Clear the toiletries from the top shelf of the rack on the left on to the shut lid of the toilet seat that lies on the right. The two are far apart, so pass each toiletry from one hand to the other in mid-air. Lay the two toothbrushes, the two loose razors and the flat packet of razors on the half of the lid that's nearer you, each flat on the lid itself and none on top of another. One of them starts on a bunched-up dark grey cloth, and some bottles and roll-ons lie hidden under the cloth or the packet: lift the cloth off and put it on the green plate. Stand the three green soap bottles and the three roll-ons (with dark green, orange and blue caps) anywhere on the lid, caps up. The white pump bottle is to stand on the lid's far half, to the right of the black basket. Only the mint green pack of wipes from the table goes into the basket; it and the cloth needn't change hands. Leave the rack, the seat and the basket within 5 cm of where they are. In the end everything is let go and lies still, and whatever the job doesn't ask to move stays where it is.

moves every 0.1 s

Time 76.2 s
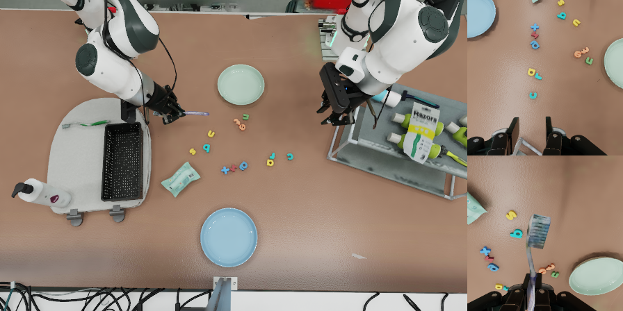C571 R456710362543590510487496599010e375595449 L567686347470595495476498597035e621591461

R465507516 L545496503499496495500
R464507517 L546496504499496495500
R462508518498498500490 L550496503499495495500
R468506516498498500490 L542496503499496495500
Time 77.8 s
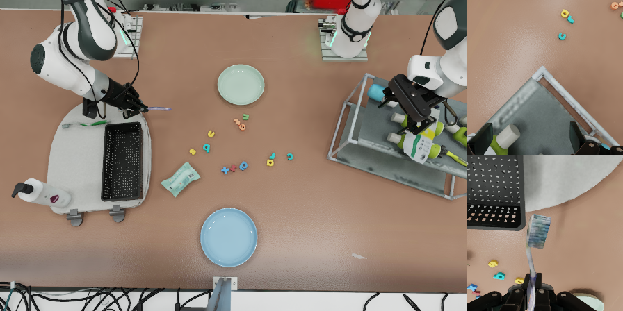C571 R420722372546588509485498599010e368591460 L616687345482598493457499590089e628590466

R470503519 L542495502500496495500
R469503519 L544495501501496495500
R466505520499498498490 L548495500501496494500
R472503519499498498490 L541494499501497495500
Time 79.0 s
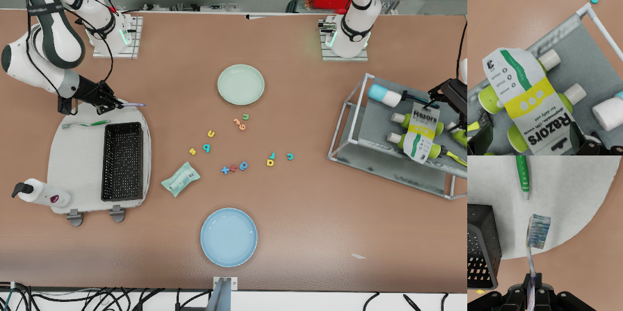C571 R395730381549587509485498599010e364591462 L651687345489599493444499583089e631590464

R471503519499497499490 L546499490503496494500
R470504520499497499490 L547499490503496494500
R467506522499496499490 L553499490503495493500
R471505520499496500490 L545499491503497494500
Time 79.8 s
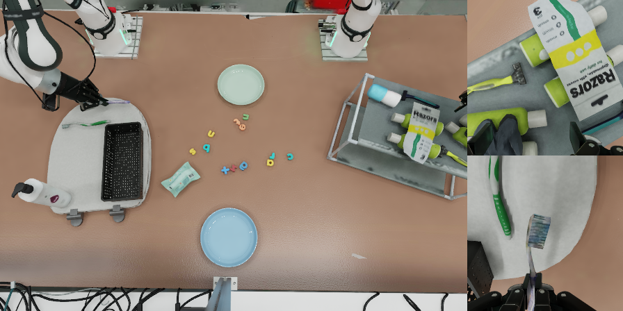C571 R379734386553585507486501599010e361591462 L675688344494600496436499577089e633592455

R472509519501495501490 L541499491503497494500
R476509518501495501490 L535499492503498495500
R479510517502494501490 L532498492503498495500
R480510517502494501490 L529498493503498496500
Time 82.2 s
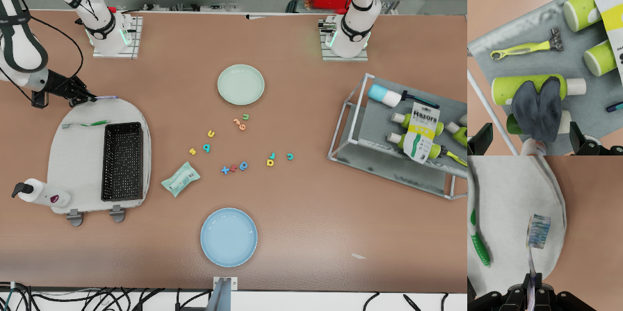C571 R366739393552585510481500598010e358591459 L694688341501600500431500573089e635596444

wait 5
R498508500500501500490 L498510502499499501500
R497515499500502500490 L498518502
R495520499 L497525502499498501500
R495518497 L498522500
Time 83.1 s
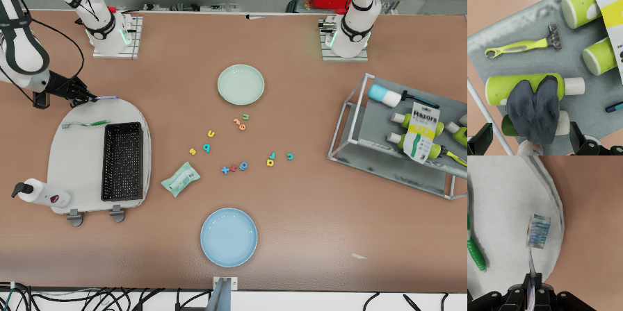C571 R365741394551585512480498598010e357592457 L693691343500600502431499573089e635596444

R498516495499503499490 L499522498498498500500
R502514494498504499490 L499520496498498500500
R504512493498504499490 L499519494498498500500
R505511494497504499490 L499519494498498500500
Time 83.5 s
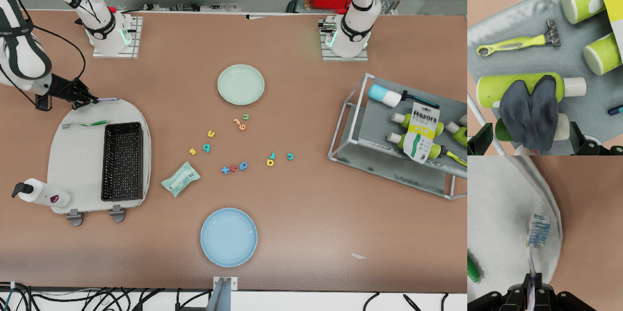C571 R365745394552585513481497598010e357593453 L693695344500600502431499572089e635596444

R506510494497503500490 L499519493498498500500
R507510493497503500490 L499518493498498500500
R508510494497503500490 L499518493497498500500
R509509494498503500490 L498516493497498501500
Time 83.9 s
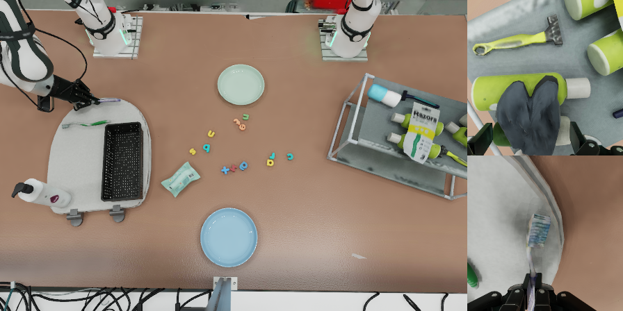C571 R365747394552584512481497598010e356594451 L694698344501600502431499572089e635596443

R507507494498502500490 L498513493497498501500
R506505494498502500490 L497510493497498501500
R505504493497503500490 L497508492497498501500
R505503493497503500490 L497508492497498501500
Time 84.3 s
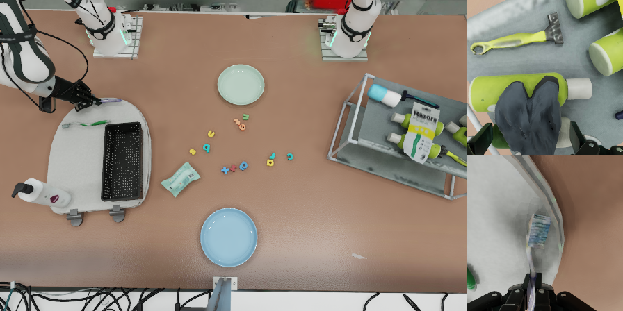C571 R366748394552584512481497598010e356594450 L694699344501600502431499572089e635596442

R505503493497503500490 L497508492497498501500
R504502496498502500490 L497507494498498501500
R503502499499501500514 L498506495499498501460
R501501501499501500513 L499503497499498501460
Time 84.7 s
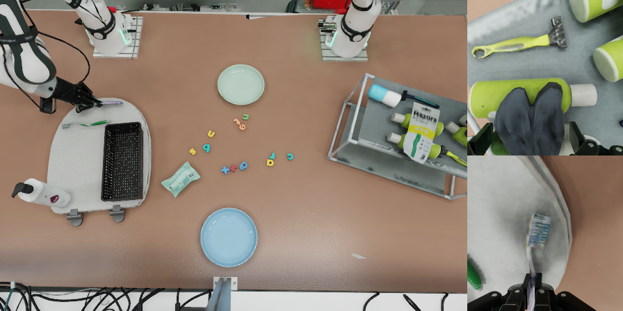C571 R367749392552585510483499598014e357594449 L693701342501600500430500572081e635597442

R500501501499501500513 L500500498499499501460
R500500502 L500499499500500501460
R500499502 L500499500500500500460
R500499502 L500499500500500500460
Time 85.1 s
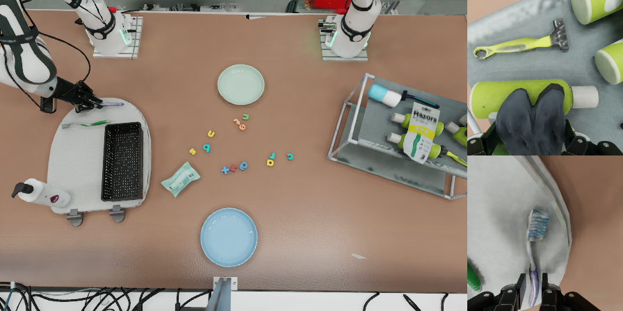C571 R367749393552585509483500599023e357594449 L693701342500600500429500571074e635597442

hold
hold
hold
R500498500
R500498500
R500498500
R500498500
R500498500
R500498500
R500498500
R500498500
R500498500
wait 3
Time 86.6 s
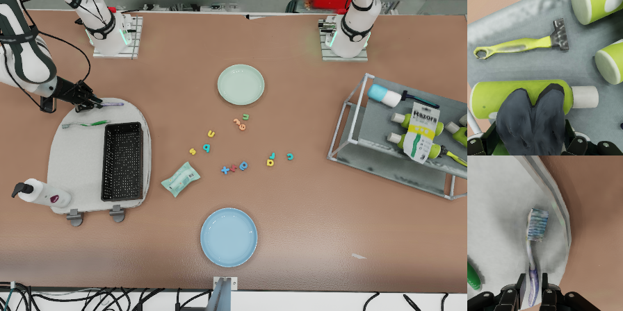C571 R367749393552585509483500599023e357594449 L693701342500600499429500571074e635597442

hold
hold
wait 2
R500493500 L500485500
R500486500 L500470500
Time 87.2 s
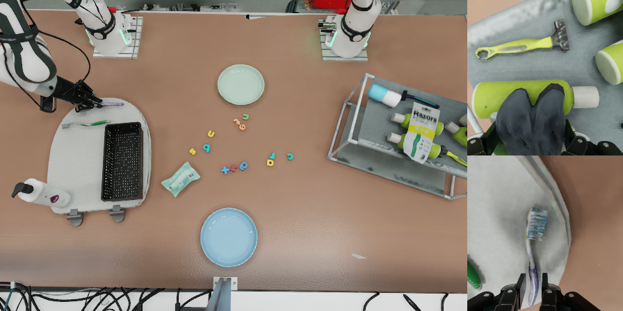C571 R367748393552585508483501599023e357594450 L693700341500600499429501571074e635597442

R500482500 L499463501
R505472497501499501500 L491447507
R510464494502498502500 L484435513
R514466491503496504500 L474440519
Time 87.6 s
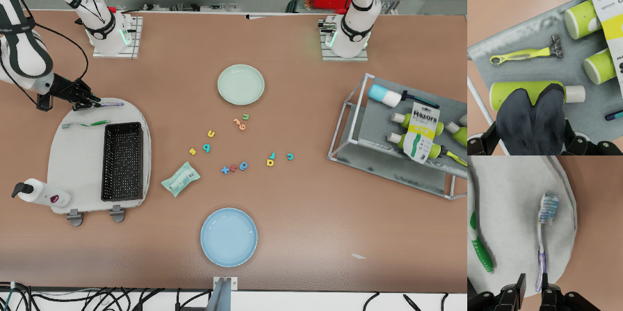C571 R369742390553585507483503599023e358592456 L691687341498600498429500571074e634595445

R518472488503495505500 L467448523
R520479486503494506500 L463460526
R515488489503495505500 L470476523502501498490
R514492488504495505500 L468485525502501498490
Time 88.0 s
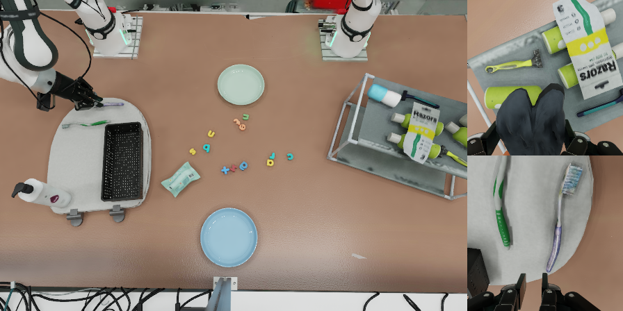C571 R375735386550586507480504598023e360591462 L681673344498600498429500571074e633592455

R514493486504495506500 L466490527502501497490
R515492483503494506500 L461490530502500497490
R513493485503495506500 L467492528502500497490
R514493484503495506500 L465494529
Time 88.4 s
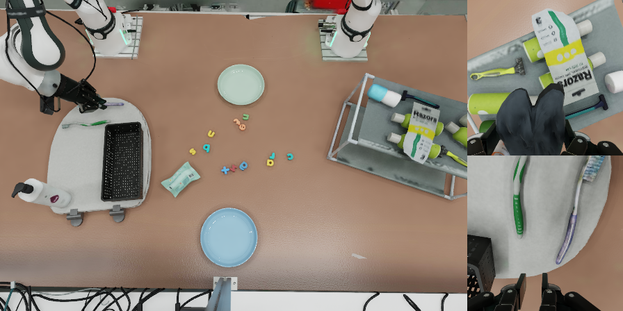C571 R380732382547588509476504597023e362591462 L670670348498600499429499570074e632591461

R514494483503495507500 L464497531
R516493481503494507500 L460500532
R513495484503495506500 L467501529
R514495483503495506500 L466505529
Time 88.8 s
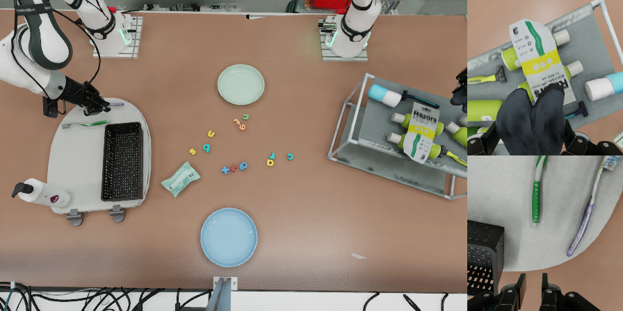C571 R385729378544589509472504596023e363591462 L659669352498600500429499570074e631590469

R514496482503495507500 L466509530
R516496480503495507500 L463514531
R513498483503496506500 L470512527500501497490
R514499482503495506500 L470515525499501497490
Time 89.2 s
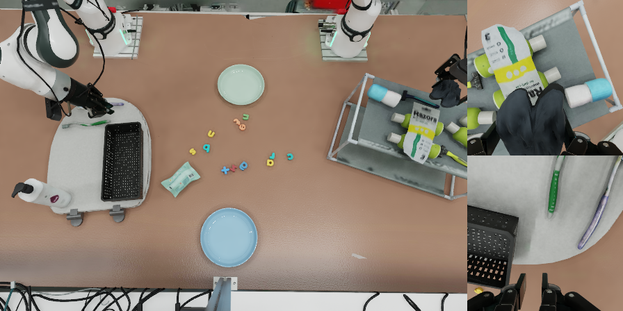C571 R390726374541591509468504595023e364591462 L648672358497600502429497570074e630590475

R514500481503495507500 L470518524498501497490
R517500478503495507500 L467522524498501497490
R515502480504496506500 L473519521498501497490
R516502479504495506500 L472519522497501497490
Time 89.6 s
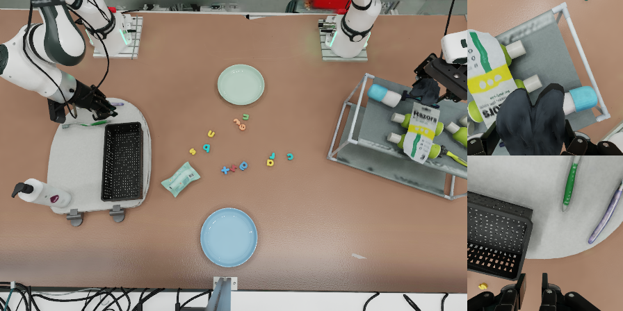C571 R394723370537592509465505593023e365591461 L638677363498600502429497570074e630590479

R516503478504495507500 L470519522497501497490
R517502477504495507500 L466521524497501497490
R515503480504496506500 L472518521497501498490
R516503479504495506500 L470518522497501498490
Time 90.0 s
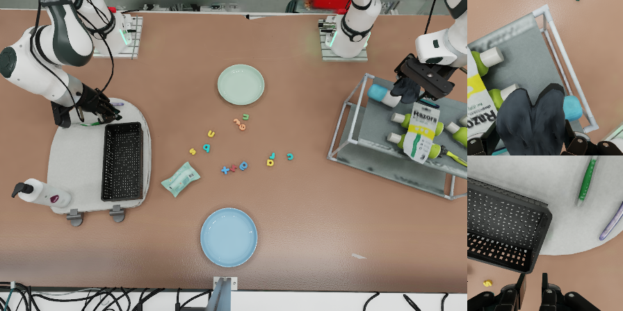C571 R399720365534594509461505592023e366591459 L628683367499600502429498571074e629590483

R516502479504495506500 L469519522
R518501476503495507500 L464521523
R515503479503496506500 L469517520
R516503479503496507540 L467518521
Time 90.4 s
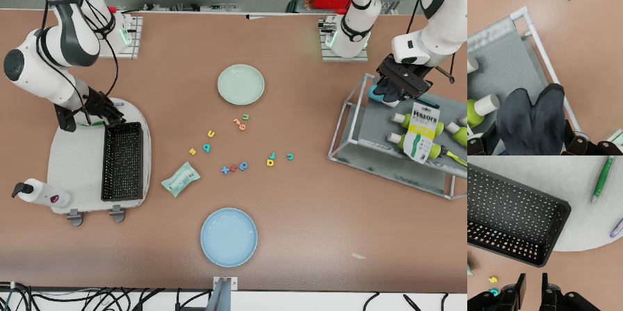C571 R404717361531595509457505590023e367592456 L619688371501600501430500571074e629591486

R517503478504495507540 L465518521
R518502476503495507540 L461521523
R516504478503496506540 L467517521
R516504478503496507540 L466518522
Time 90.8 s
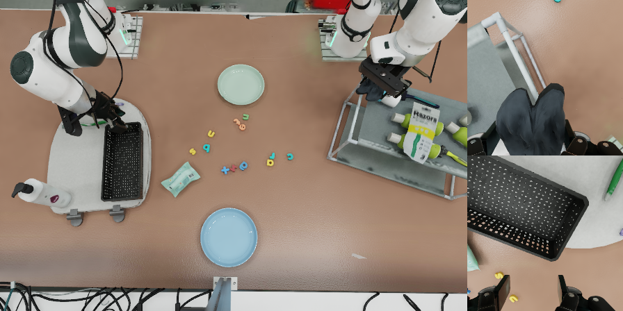C571 R410715356528596509454505588066e368593453 L609694375501600501430500571074e628591487

R516505477503496507529 L465518522
R518503475503496508516 L461520523
R516505478503497507505 L468516520
R517506477502496507500 L467517521
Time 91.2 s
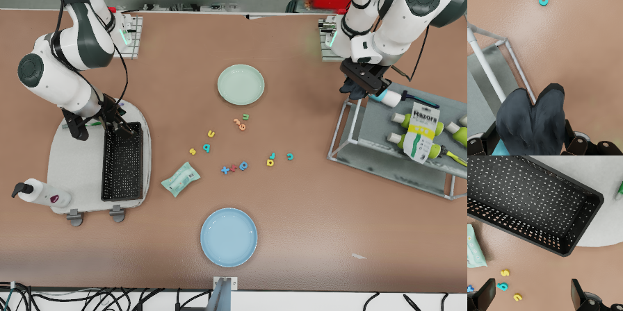C571 R415712352524597509450504587089e369594450 L599699380501600501430500571074e628591487

R517507476502496507500 L466518521
R519507474502495508500 L462520523
R516508477502497507500 L469518520
R517510475502497507500 L468519519
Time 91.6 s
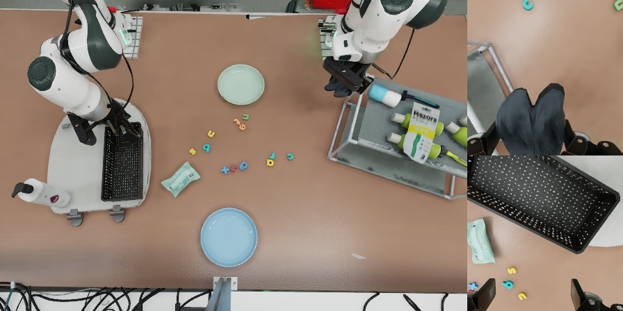C571 R420711348521597508447504584089e370595446 L589704384501600500430501571074e627591488

R517512474502496507500 L466521519
R518513472501496508500 L462524519
R516513475501497507500 L468522516
R517515475501497507500 L466523516
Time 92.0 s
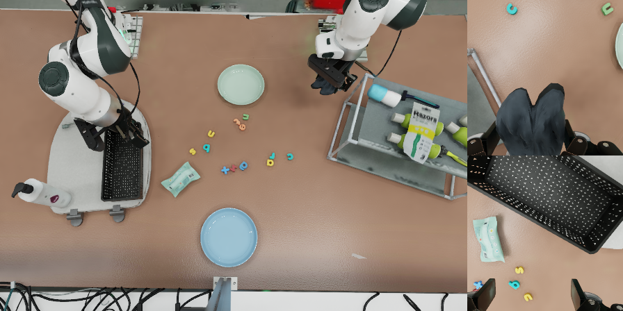C571 R425710343518598507443504582089e372598441 L579708389501600499430501571074e626591487

R518516474501496508500 L464525516
R519517472501496508500 L460527518
R516517475501497508500 L467524516
R517519475501497507500 L466524517
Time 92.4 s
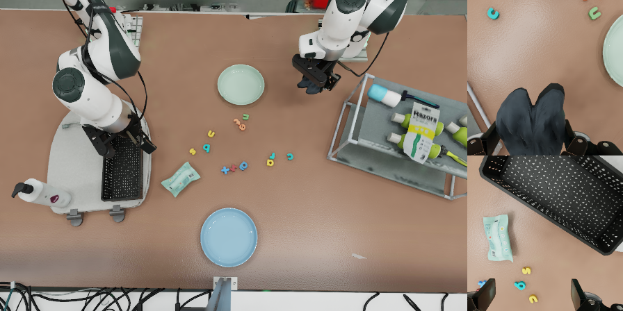C571 R431711338515599506439504579089e375600436 L569714393501600499430502571074e623590483

R517521474501497508500 L465525517
R518522472500497508500 L461526518
R515521475500498508500 L467522515
R516523475500498507500 L465523516
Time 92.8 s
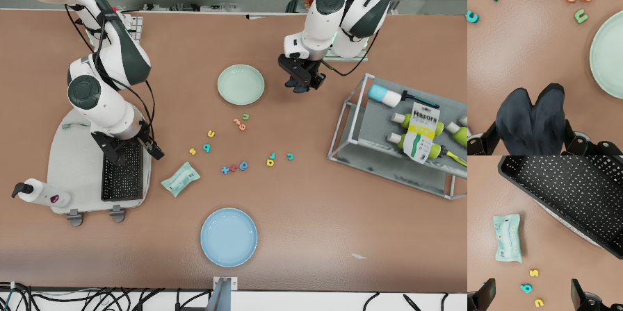C571 R436712333512599505436504577089e377604431 L560719398501600498430502571074e620590479

R516525474500497508500 L463522515
R517526472500497508500 L458524516
R514524476500498508500 L464521514
R514527475500498508500 L463522514
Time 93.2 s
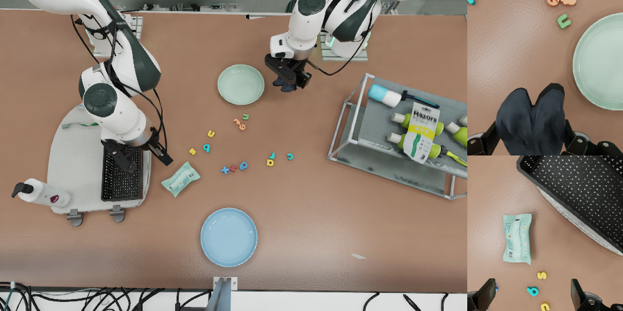C571 R441715329509599504433504574089e380608426 L550725402500600499430501571074e616590473

R513529475499498508500 L462523514
R514531473499498508500 L459525515
R511530477499499507500 L466522512
R510533477499499507500 L466523512
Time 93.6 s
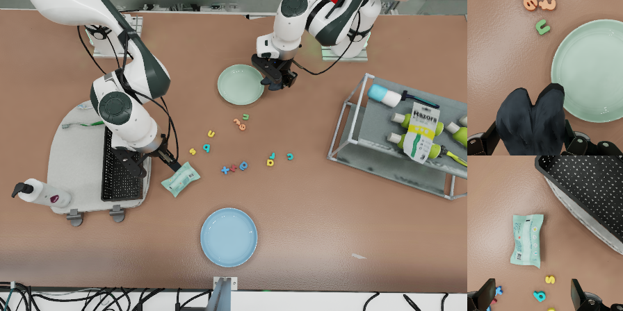C571 R446718325508600502431504572089e383612422 L540729407499600500429500570074e612591467

R509536478499499508500 L465524511
R509539477499498508500 L461525513
R508536480499499507500 L467522511
R506539482499500507500 L465523512
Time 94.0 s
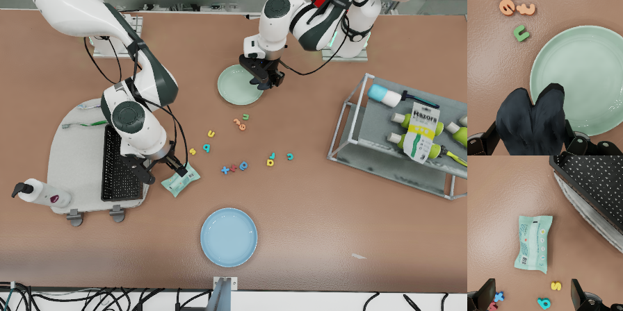C571 R450724322506600502429503570089e386617418 L529735411500600500429500570074e605593459

R503542484499500507500 L464524512
R501544484499501506500 L461525513
R501540485498501506500 L466523512
R500539487498501506500 L468522512
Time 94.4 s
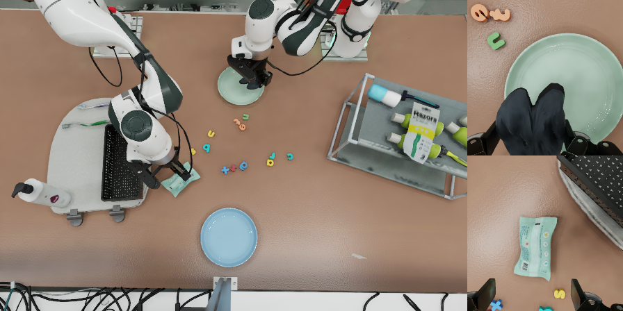C571 R451730320505600502428502570089e388621415 L520740415500600500429500570074e600597453

R499536488498501506500 L473520509
R498534490499501505500 L477518507
R498532490499501505500 L480516505
R497530490499501505500 L483514504
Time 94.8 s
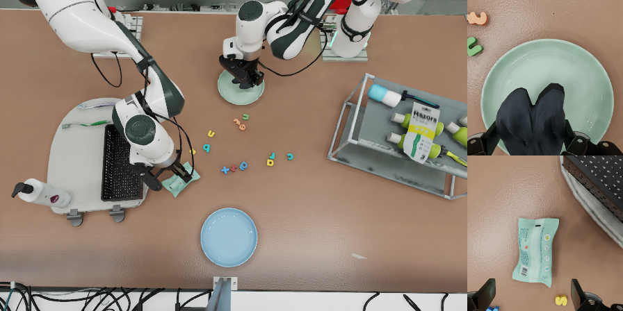C571 R451735320504600502428502570089e389623414 L513744418500600501429499570074e595600448

R498528490499501505500 L486512502
R498527491498501505500 L489511501
R498526491498501505500 L490511501
R498526492498501505500 L491511501
